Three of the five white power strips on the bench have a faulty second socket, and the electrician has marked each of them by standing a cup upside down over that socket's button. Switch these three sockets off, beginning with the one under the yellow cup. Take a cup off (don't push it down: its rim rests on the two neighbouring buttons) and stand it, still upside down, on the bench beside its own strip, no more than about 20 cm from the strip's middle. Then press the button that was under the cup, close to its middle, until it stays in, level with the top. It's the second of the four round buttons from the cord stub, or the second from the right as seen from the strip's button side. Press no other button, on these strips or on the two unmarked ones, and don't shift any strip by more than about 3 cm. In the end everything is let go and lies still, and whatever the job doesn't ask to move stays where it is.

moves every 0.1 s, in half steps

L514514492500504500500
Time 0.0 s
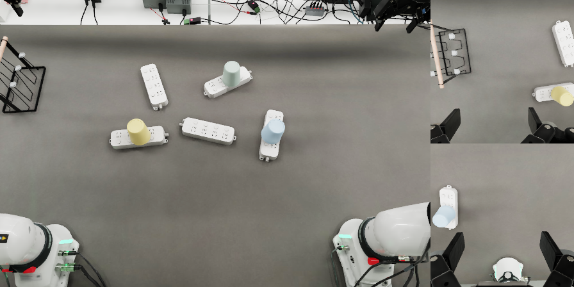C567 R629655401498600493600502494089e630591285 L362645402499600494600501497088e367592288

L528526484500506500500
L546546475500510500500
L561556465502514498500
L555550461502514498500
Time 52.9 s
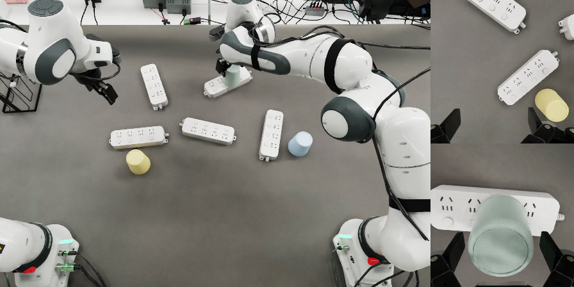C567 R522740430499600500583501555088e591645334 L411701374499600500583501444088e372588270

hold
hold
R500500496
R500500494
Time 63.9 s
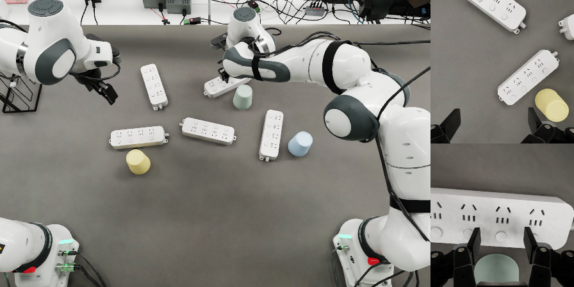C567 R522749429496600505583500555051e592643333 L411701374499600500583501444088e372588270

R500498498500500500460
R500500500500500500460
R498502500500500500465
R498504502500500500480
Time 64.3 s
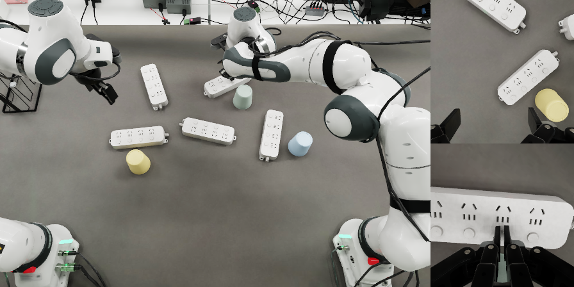C567 R522749429496600505583500555003e592643333 L411701374499600500583501444088e372588270

R498508502500500500493
R496512504
R496516504
R496520504
R496524504
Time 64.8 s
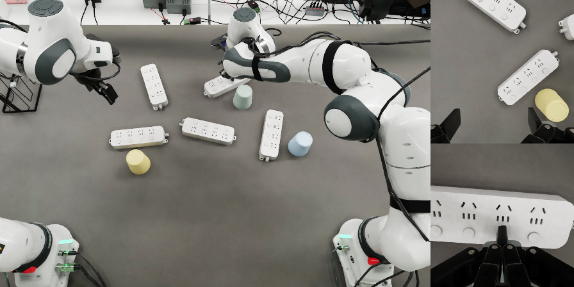C567 R522750428497600505583500555000e592643333 L411701374499600500583501444088e372588270

R496528506
R496530508
R496534508
R496536508
R496542508
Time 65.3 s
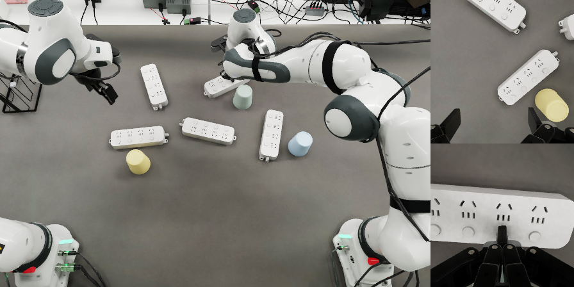C567 R523750428497600504583500556000e592643333 L411701374499600500583501444088e372588270

R498546506
R498548506
R498552504
R498558504
R498562504
R500568504
R500500500
hold
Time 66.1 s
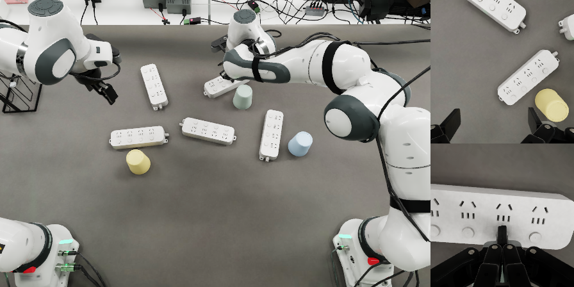C567 R523751428497600504583500556000e592642333 L411701375499600500583501444088e372588270

hold
hold
R500478502500500500540
R498456504500500500540
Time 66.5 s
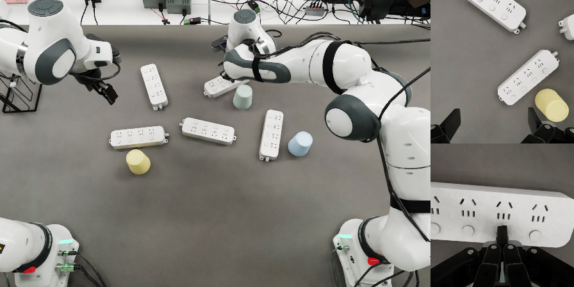C567 R523750428497600505583500556008e592641333 L411701375499600500583501444088e372588270

R502420504500500500540
R508392500498500500540
R522370496498500500540
R532360494498500500540
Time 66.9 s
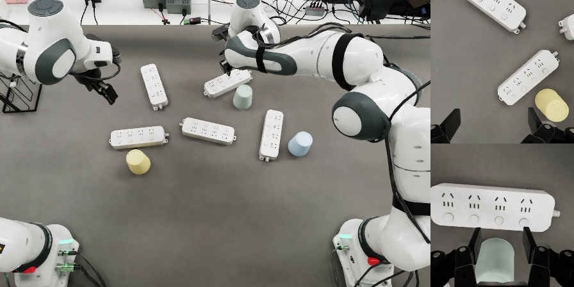C567 R523737429496600506583500555052e593636331 L411701375499600500583501444088e372588270

R546362491498500500536
R558368489496500498523
R558390487496500498510
R556410489
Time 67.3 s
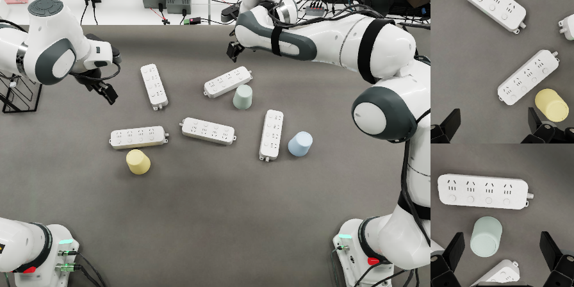C567 R531716429497600506583500555089e599624326 L411701375499600500583501444088e372588270

R534448491
R518480490
R502500492
R496508494
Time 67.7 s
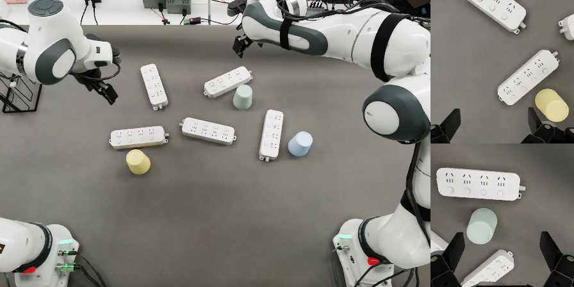C567 R536709428497600505583500555089e602620324 L411701375499600500583501444088e372588270

R494508498
R496504500
R496502502
R498502504
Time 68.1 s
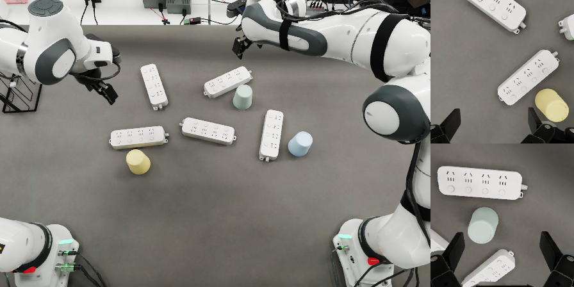C567 R535709427497600505583500555089e602620324 L411701375499600500583501444088e372588270

R498502504
R498502504
R498502506
R496500506
R496500506
R496500506
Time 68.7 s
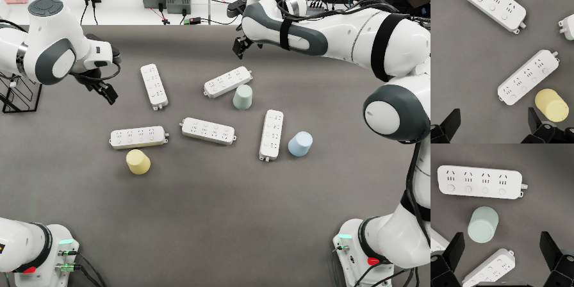C567 R536709427497600504583500555089e602620324 L411701375499600500583501444088e372588270

R496502506
R498502504
R498502504
hold
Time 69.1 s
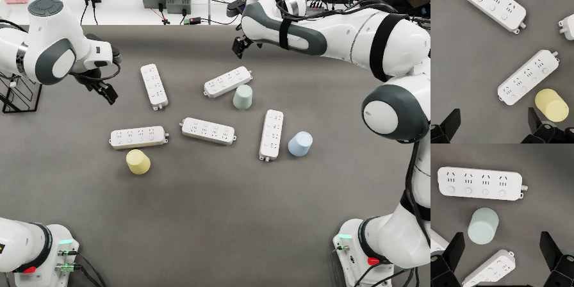C567 R535709428497600504583500555089e601620325 L411701375499600500583501444088e372588270

hold
hold
hold
hold
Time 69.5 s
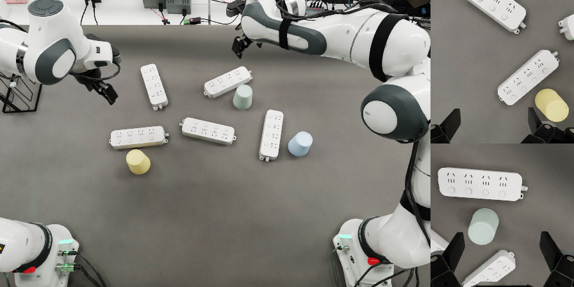C567 R535709428497600504583500555089e601621325 L411701375499600500583501444088e372588270

hold
hold
hold
hold
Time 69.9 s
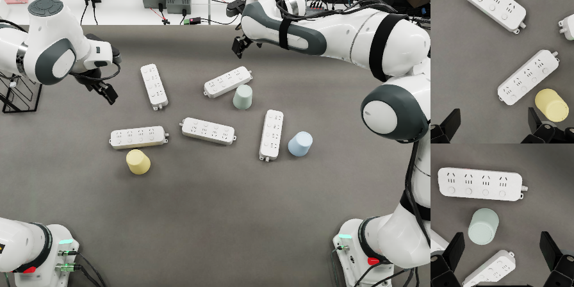C567 R535709428497600504583500555089e601621325 L411701375499600500583501444088e372588270

hold
hold
hold
hold
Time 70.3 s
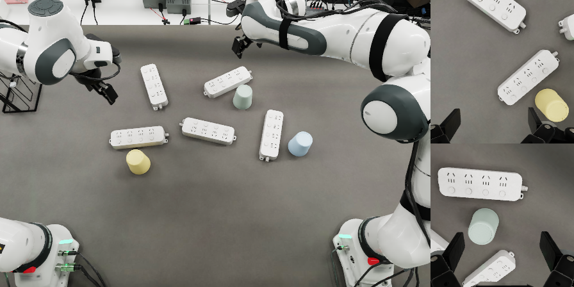C567 R535709428497600504583500555089e601621325 L411701375499600500583501444088e372588270

hold
hold
hold
hold
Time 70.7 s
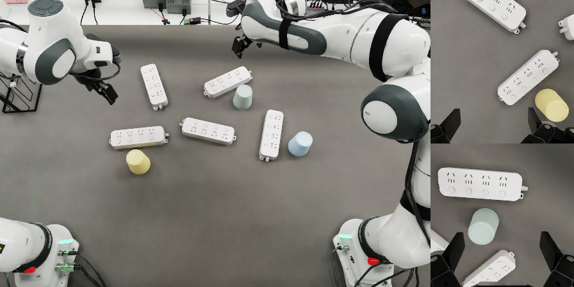C567 R535709428497600504583500555089e601621325 L411701375499600500583501444088e372588270

done
